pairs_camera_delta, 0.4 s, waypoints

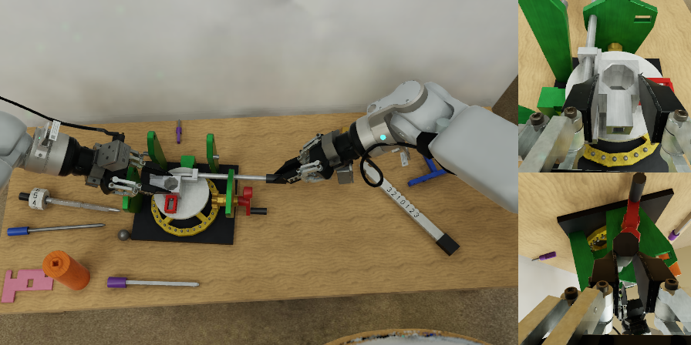R 38 8 972, -79 35 50, -6 78 -63, 18. L -175 20 948, 85 26 45, -5 91 -41, 34. Camera 1214, 0 -41 -91

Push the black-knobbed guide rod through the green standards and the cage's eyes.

R: position x=-14 y=-2 z=+0 rotation rx=+0.2 ry=-0.1 rz=+0.1 grip=-18 | L: position x=+2 y=+0 z=+0 rotation rx=+0.0 ry=+0.1 rz=+0.0 grip=-34
